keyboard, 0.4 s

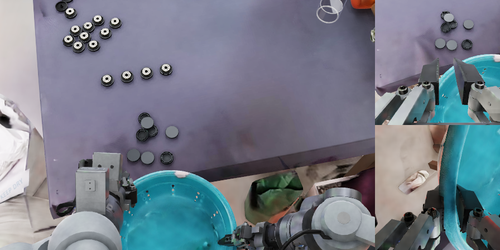R 77 959 187, -58 81 8, -79 -58 18, 14. L -129 828 293, 2 77 64, 100 0 -3, 19. Camera 1025, 0 90 43, 100 0 0

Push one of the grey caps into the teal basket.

R> a3 f94 s11 q2 x14 L> d4 f51 w91 q8 x1
